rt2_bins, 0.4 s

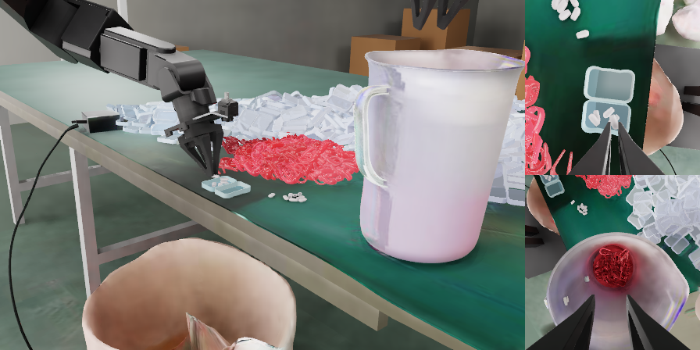R 451 -318 300, 9 24 -97, 94 -34 0, 33. L 339 24 31, 6 -39 -92, -99 -13 -1, 7. Camera -161 -726 337, 60 73 -33, 77 -63 1

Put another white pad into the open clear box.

0 128 128 128 128 128 128 169 129 128 125 128 128 128 251
